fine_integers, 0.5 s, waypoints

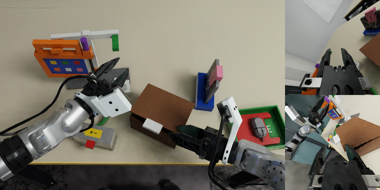R 258 -92 142, 45 86 -25, 52 -48 -71, 56. L 391 36 211, 80 -60 -3, -43 -53 -73, 32. Camera 78 -9 677, 46 -1 -89, -1 -100 0
25783,-9234,14198,-18927,-2505,-8545,5559,39107,3613,21147,-16067,14560,-21039,3235

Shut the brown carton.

25228,-8984,11528,-18890,-2709,-8765,5640,37934,7183,19879,-8005,22386,-16420,3152
